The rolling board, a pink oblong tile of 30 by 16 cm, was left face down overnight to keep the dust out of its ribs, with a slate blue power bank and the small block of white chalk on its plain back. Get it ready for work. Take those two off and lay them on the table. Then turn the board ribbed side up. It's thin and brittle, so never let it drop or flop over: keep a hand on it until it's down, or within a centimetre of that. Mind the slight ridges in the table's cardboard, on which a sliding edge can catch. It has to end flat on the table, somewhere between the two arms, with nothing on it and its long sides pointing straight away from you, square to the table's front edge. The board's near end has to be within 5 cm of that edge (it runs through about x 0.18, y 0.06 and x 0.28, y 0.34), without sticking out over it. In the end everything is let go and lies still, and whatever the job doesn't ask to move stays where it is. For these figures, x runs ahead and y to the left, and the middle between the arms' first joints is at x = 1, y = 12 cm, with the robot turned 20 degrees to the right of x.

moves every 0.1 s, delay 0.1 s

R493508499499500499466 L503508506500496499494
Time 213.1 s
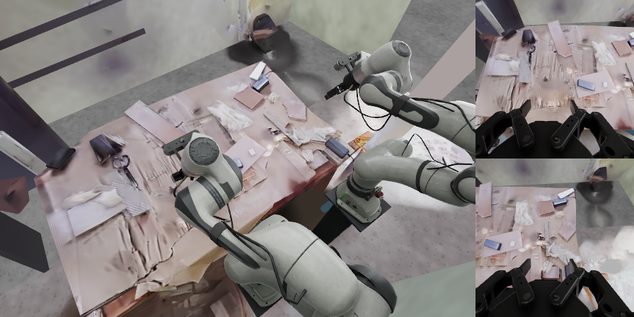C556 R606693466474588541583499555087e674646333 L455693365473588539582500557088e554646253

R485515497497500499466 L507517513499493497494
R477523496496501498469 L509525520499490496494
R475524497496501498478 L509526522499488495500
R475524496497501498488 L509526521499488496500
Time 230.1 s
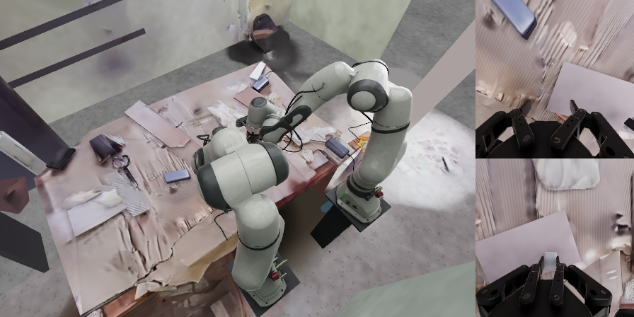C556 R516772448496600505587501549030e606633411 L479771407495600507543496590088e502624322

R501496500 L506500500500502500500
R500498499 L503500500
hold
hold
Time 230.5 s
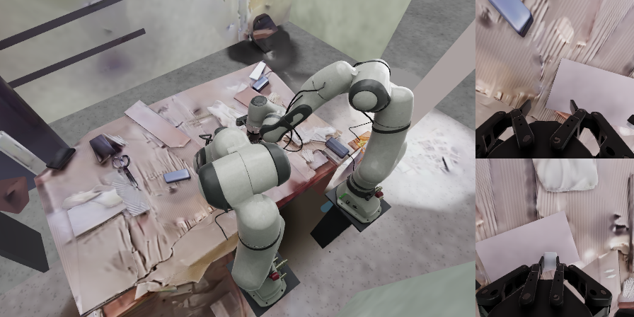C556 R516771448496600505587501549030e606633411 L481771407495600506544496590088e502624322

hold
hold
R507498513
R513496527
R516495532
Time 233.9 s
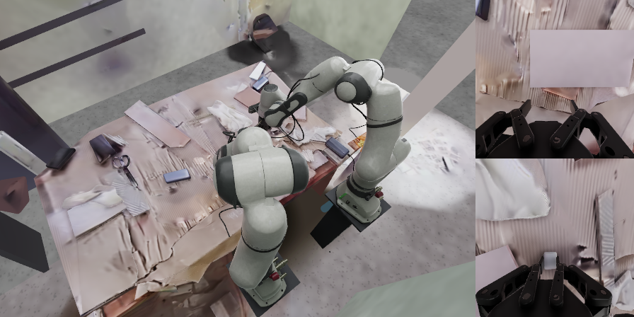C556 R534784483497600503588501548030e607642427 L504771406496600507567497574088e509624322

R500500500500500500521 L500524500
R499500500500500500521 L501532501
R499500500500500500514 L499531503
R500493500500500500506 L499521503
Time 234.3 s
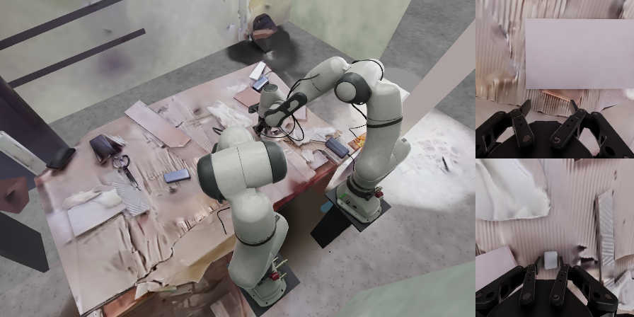C556 R534784483497600503587501548051e607641427 L504782405497600507567497575088e500627329

R501486500 L501516502
R501472499 L500511501
R501464498 L499509501
R501477498 L500505501
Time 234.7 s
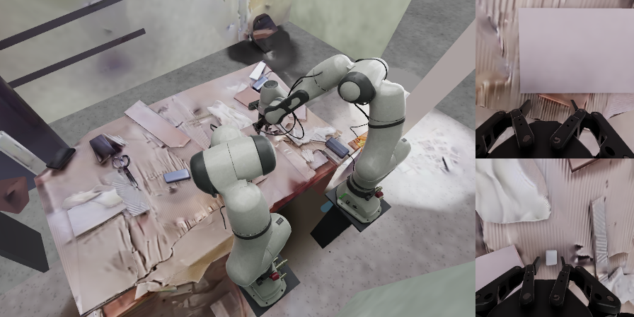C556 R534775484497600504588501548051e609639424 L504787406496600507567497575088e495630334

R503493491502497500487 L499503502
R504503484505495499487 L498503503
R507496474511492499490 L497504503
R510488469515491498500 L497504503
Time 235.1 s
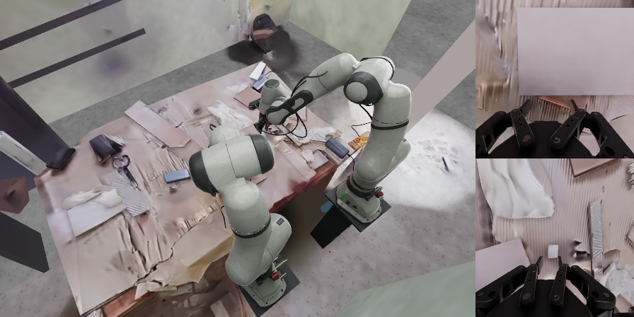C556 R535772478498599511583496555037e611634418 L503788407496600507567497575088e494631335

R509493479510495499500 L498502502
R509496480509494498500 L498501503
R509494481512491497500 L497502504
R507495478509495499500 L497502503
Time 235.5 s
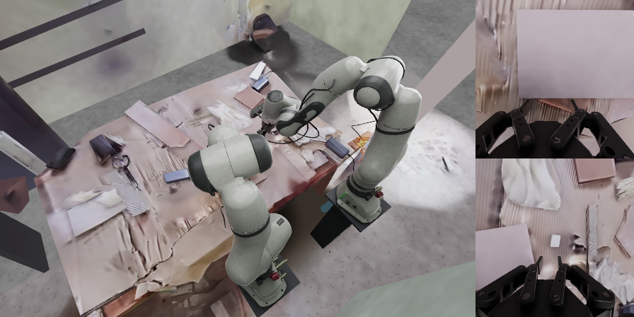C556 R538769466499596529576482563038e614629408 L502788408496600507566497575088e493632336

R508493476509495499500 L490502504499506501500
R508492481512491498500 L481500507499510501500
R507495479510494499500 L483500507499506501500
R508493477510494499500 L485501506499507500500
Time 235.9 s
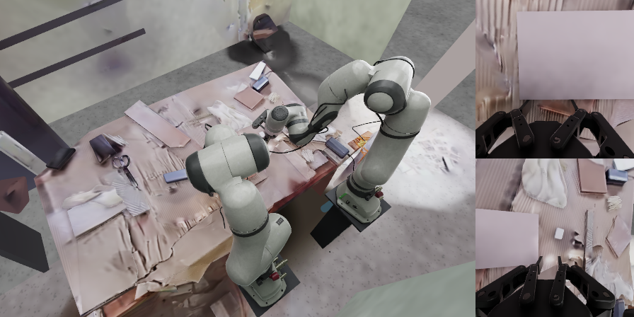C556 R541767457497591542569471567038e618625400 L496788410496600507574499567088e491633336

R509492481512491498500 L486500508499510501500
R507496479509494499500 L487500508500506500500
R507493478509495499500 L486501508499507500500
R506493478513492498500 L486500509499510500500
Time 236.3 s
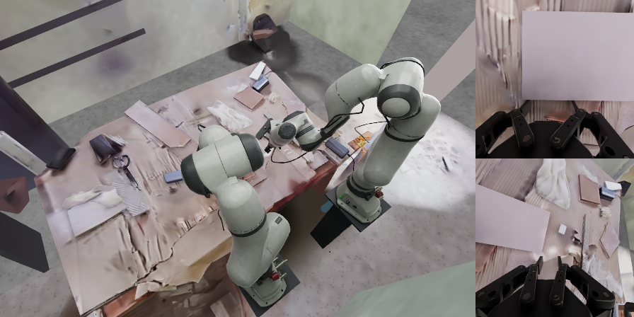C556 R543765451495585552561462569038e622623395 L491788412496600506581500559088e488634336

R506496477510494499500 L487499509499506501500
R507495477510494499500 L487500508499507500500
R506494478511492498500 L487500510499510500500
R506497478509494499500 L487499510500506500500
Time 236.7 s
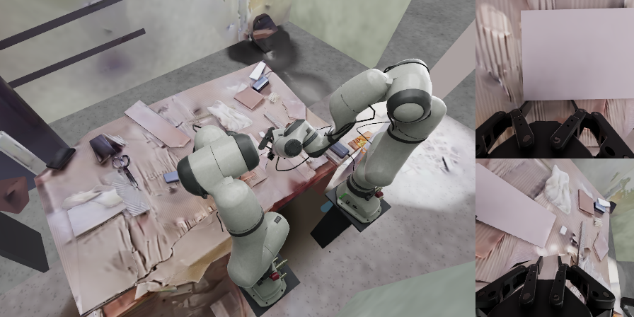C556 R545763440490576564552449569038e624622390 L485787416495600506587501549088e485635337

R505496477510494499500 L487500510500507500500
R504497478512492498500 L489500511499510501500
R504499477510494499500 L489500511499507501500
R504498476509495499500 L495501505
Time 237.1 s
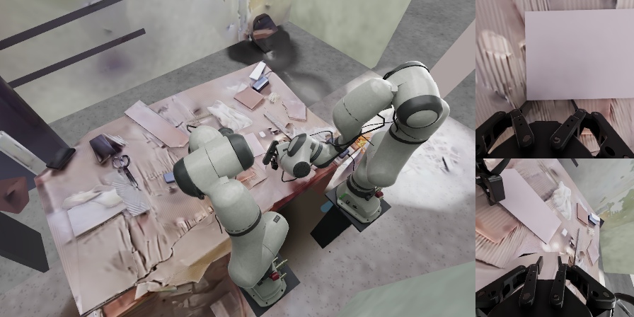C556 R547762429484565574544438565038e625622385 L480786421495600506592502540088e483637337

R503498477510494498500 L502502500
R503500473510494499500
R503501471509494499500 L500497498
R502502473509494497500 L501493496
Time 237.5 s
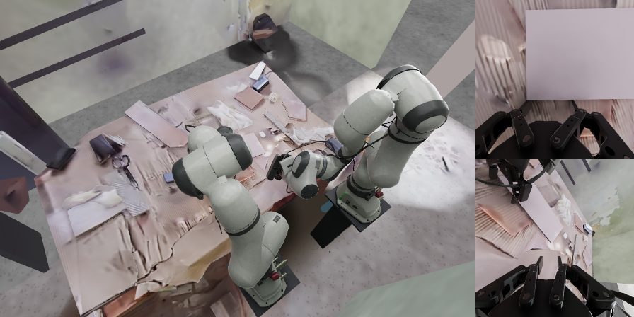C556 R547762419478556580537429560038e621623381 L480787421495600506592502539088e482637337

R502502466510493498500 L502489494
R501504464510494499500 L504481501
R499505468510494499500 L505474508498500499500
R499506468510495498500 L505469512497500499500
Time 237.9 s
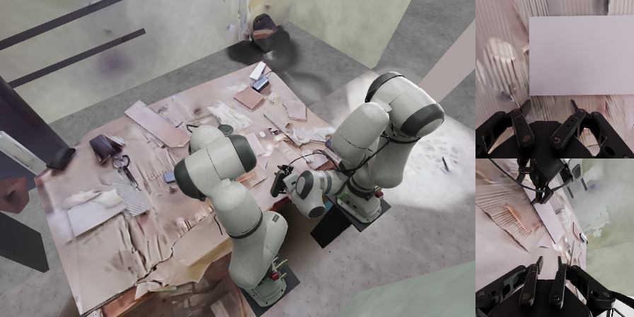C556 R547764403469543585527419552038e611627377 L482777422495600505592502539088e485634334

R499506466510494498500 L508478519
R498505466510494499500 L512489526
R498507467509494499500 L514495531
R498508467509495498500 L512495532
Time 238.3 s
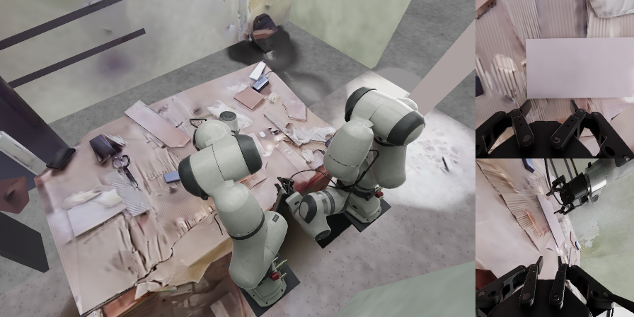C556 R546767388462533586521412542038e598634370 L487772433496600504592502539088e487635337

R498507467510495499500 L509493531
R498506466510494499500 L511494530
R499507465510494499500 L512495532
R497506467510494498500 L511494532
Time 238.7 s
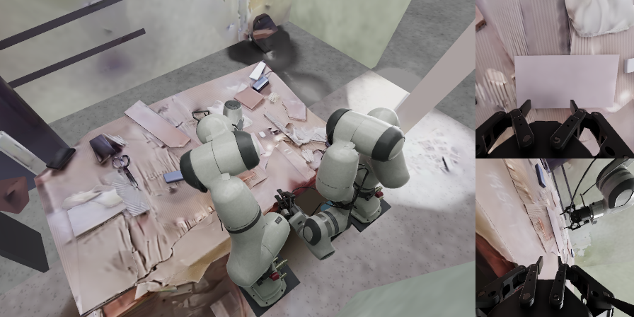C556 R545769374454521586515406531038e588645361 L492768446496600504592502539088e487639344

R497507468510494498500 L510494531
R498508473510494499500 L510494531
R498508478510493499500 L511494532
R498509481510494498500 L512495532
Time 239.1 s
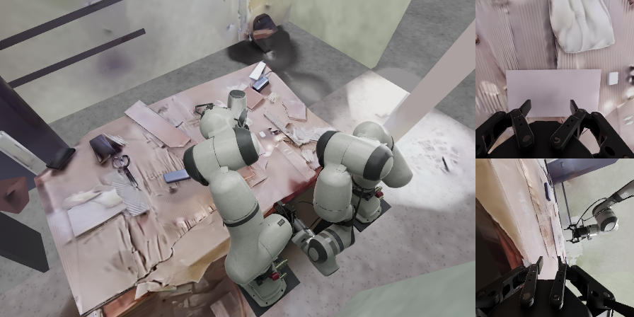C556 R544773364446511584511403520038e583655352 L496766457497600504592502539088e487644350

R498516482510494498500 L511494531
R498521483509494499500 L510495530
R499522487508494499500 L508495526
R499514491506496499500 L506497519
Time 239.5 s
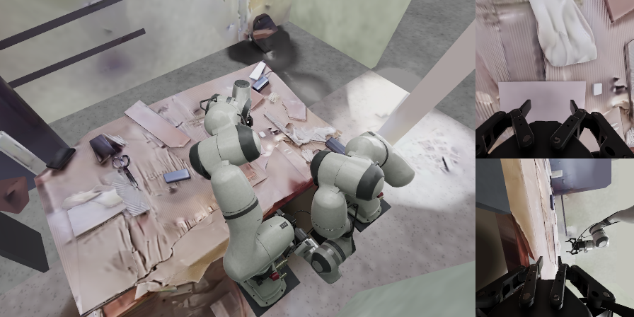C556 R544781357439502579507401508038e581667343 L501763469496600504592502539088e489650357

R499511495505497499500 L502499509
R499512498505497499500 L499501502
R500513500505497499500 L499502499
R500510499504498500500
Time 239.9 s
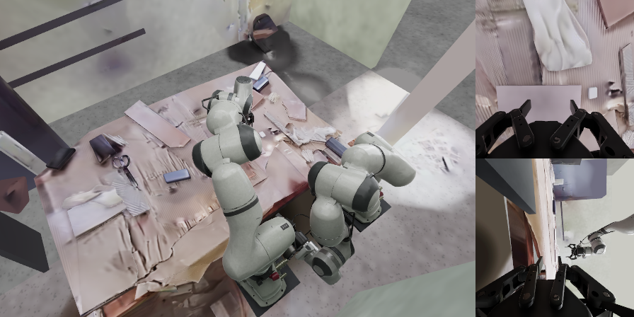C556 R544786356435497576505400501038e580674338 L502762472496600503592502539088e490652359

R500506498503498500500
R500506499503498499500
R500506500503498499500
R499506499503498500500
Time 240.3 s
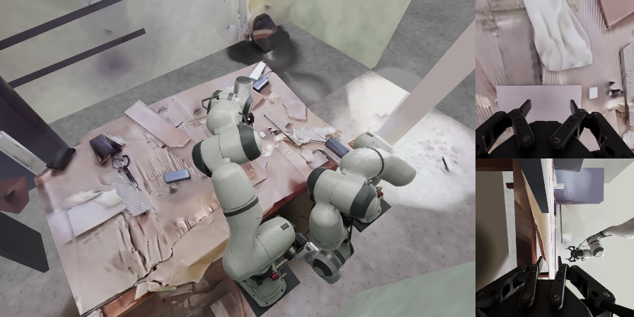C556 R544789356432494574505400497038e580680336 L502763471496600503592502539088e490652359

R500506499503499500500
R501503499
hold
R500498500
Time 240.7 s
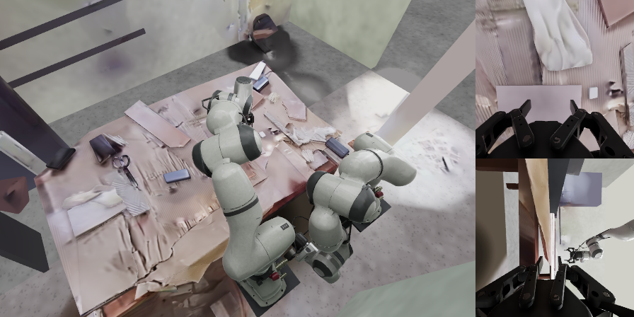C556 R544790355432493573505400495038e580682335 L502763471496600503592502539088e490652359

hold
hold
hold
hold
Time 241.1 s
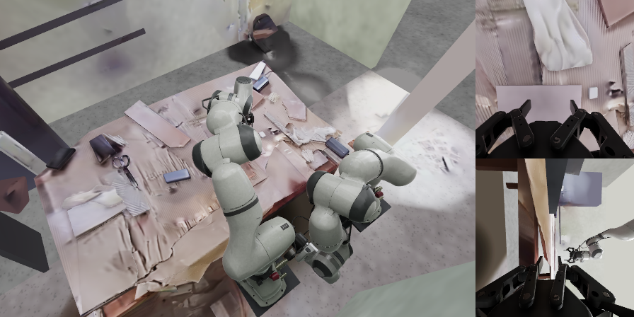C556 R544790355432493573505400495038e580682335 L502763471496600503592502539088e490654361

L500510510
L501520520500499500500
L501528526
L501526525499499500500
L497522521
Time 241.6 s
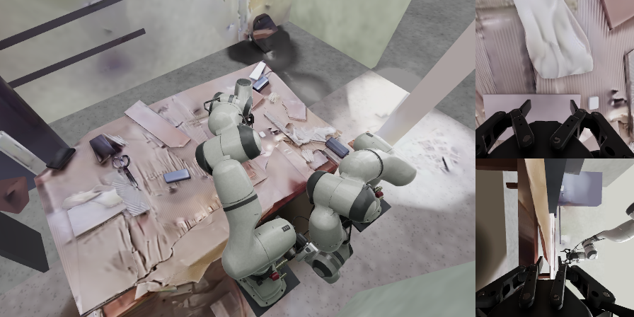C556 R544790355432493573505400495038e580681335 L502774481496600503591502541088e492665368

L496525518
L497523510
L498516505
L498506500
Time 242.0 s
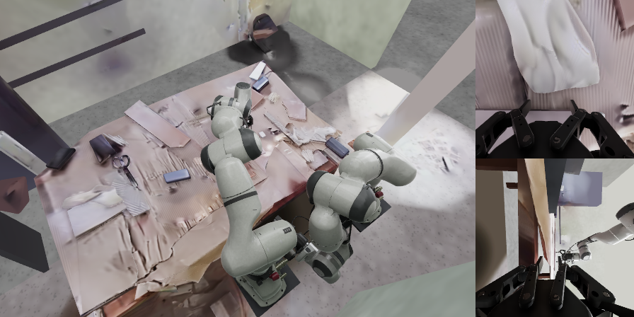C556 R544790355432493573505400495038e580681335 L502783485496600503591502541088e493672372

L499505499
L501506498
L502505498
L501502497
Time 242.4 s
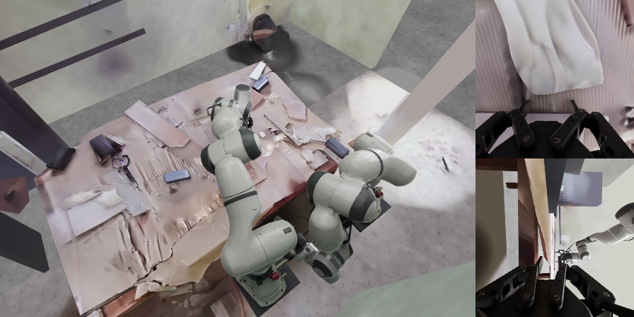C556 R544790355432493573505400495038e580681335 L502785484496600503591502541088e493673372

L501501496
L501500494
L501500493
L506500487500505501500
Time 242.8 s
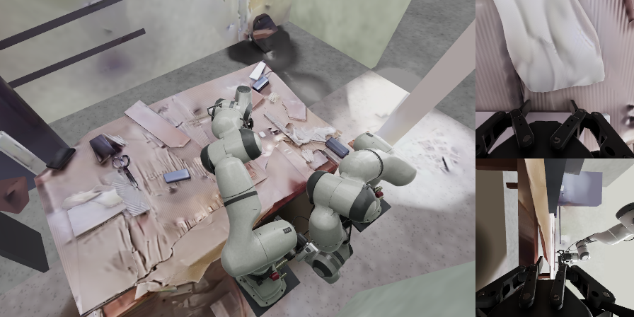C556 R544790355432493573505400495038e580681335 L503785482496600503591502541088e493671371

L511501481500510501500
L513500477500512500500
L510500476500512500500
L507500476499512500500
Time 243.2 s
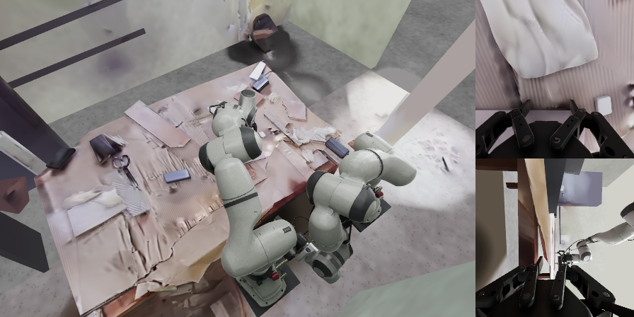C556 R544790355432493573505400495038e580681335 L508786474496600504597503525088e492665368

L509500476499512500500
L508499476500512500500
L506500475500512500500
L504501474500512500500
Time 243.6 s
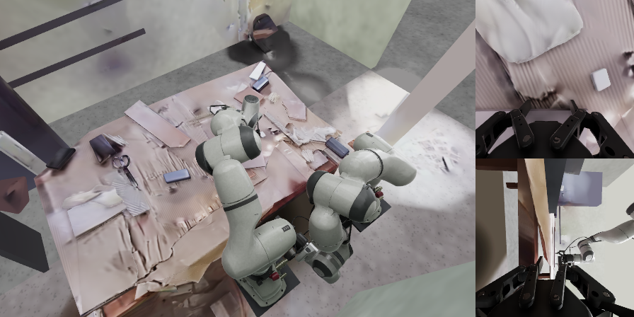C556 R544790355432493573505400495038e580681335 L511786465496600504600504507088e490659364

L504500475500512500500
L503500474500512500500
L501500473499512501500
L499500475499512501500
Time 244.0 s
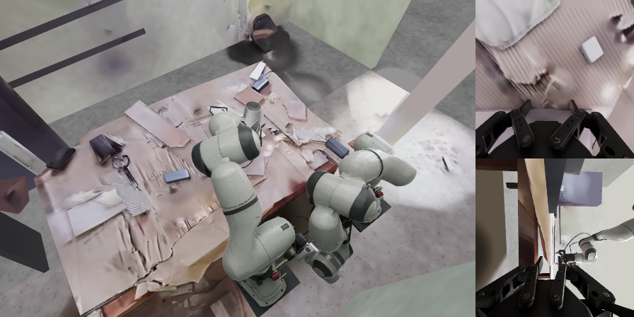C556 R544790355432493573505400495038e580681335 L513787455496600504599504489088e489653360

L499500475500512500500
L498500474500512500500
L496500473500512501500
L496500474500512501500
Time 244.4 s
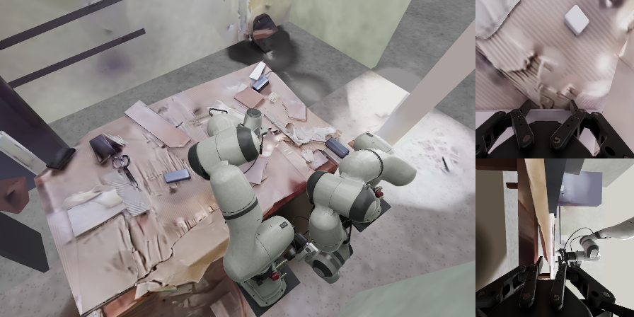C556 R544790355432493573505400495038e580681335 L513787445496600505596505471088e488648355

L496499475500512501500
L493500474499512500500
L492500475499512501500
L491500476500512501500
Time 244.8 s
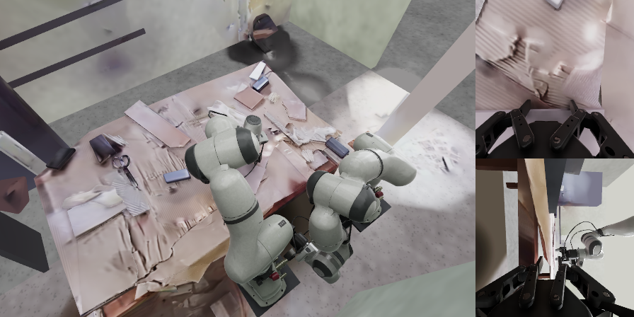C556 R544790355432493573505400495038e580681335 L511788435497600505589505454088e487644350

L491500476500512501500
L489499475500512501500
L487500476500512501500
L491499486500507500500
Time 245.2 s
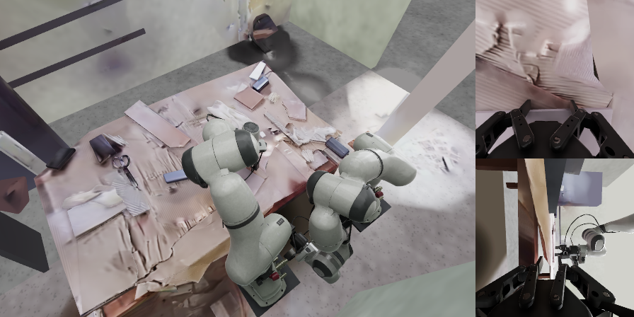C556 R544790355432493573505400495038e580681335 L507788426496600506579507438088e486640345

L496499495
L501493503
L505488504
L494471504499492500500
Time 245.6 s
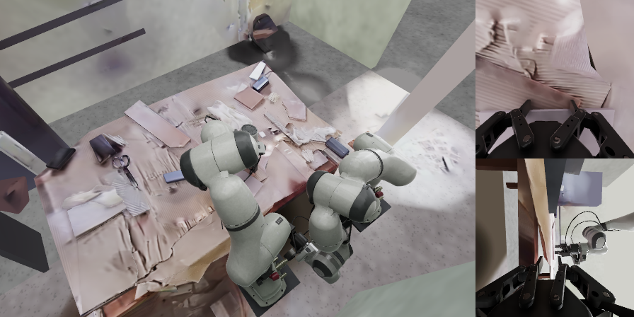C556 R544790355432493573505400495038e580681335 L508786426497600506578506437088e487637341

L483459502500485500500
L476467501500482500500
L481486500500482499500
L478497503500482498500
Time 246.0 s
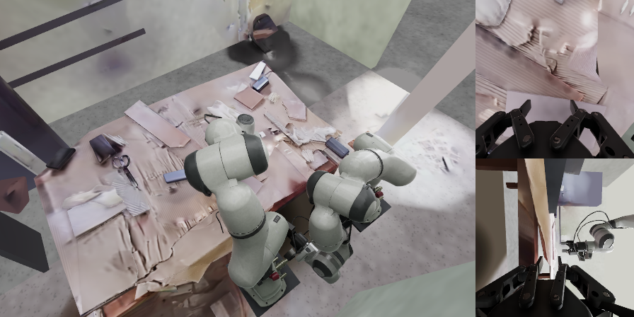C556 R544790355432493573505400495038e580681335 L499773428496600506592506462088e491632335

L468493507501482499500
L477493504500489500500
L480493503500489500500
L476493504500484499500
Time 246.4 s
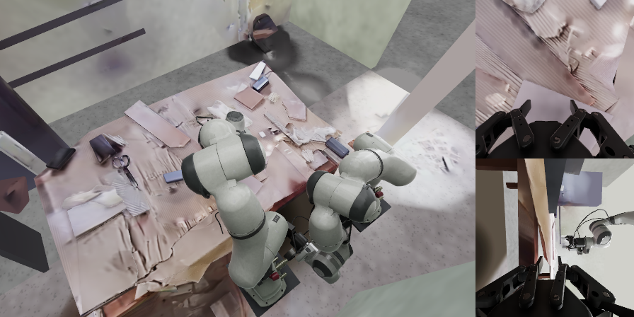C556 R544790355432493573505400495038e580681335 L491772430496600506598505480088e489632334

L475493504500489500500
L477494503500489499500
L477493505500484499500
L477493505500489500500
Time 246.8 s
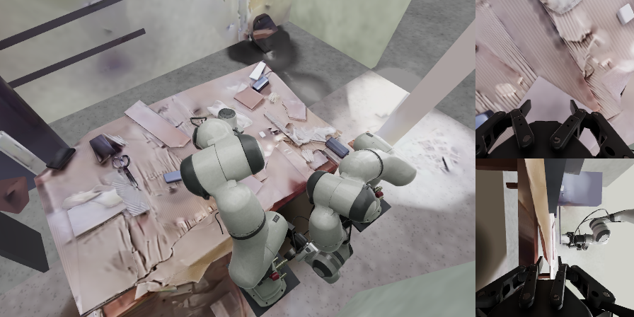C556 R544790355432493573505400495038e580681335 L479768432495600506600505501088e489632334

L478494504500490499500
L477494505501485498500
L476494504500489499500
L480495504500490499500
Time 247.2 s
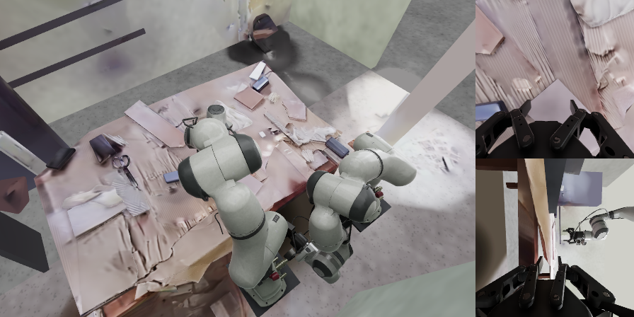C556 R544790355432493573505400495038e580681335 L468765434495600506598504518088e487633334

L484496504500488499500
L476493504500489500500
L487497502499494499500
L494498503500495499500
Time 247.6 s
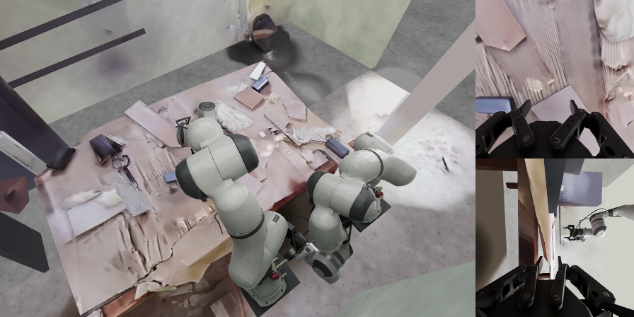C556 R544790355432493573505400495038e580681335 L461764436495600506594503533088e485634334

L492497502500494500500
L488496502500494500500
L491498501500495499500
L494498502500496499500
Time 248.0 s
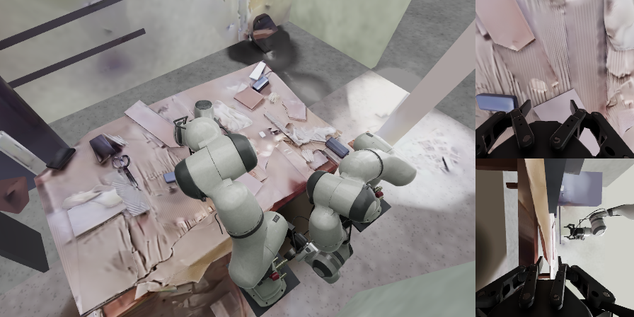C556 R544790355432493573505400495038e580681335 L458763436495600506591503540088e484635335

L493498501500496500500
L493498501500496500500
L493498501500497499500
L495499501
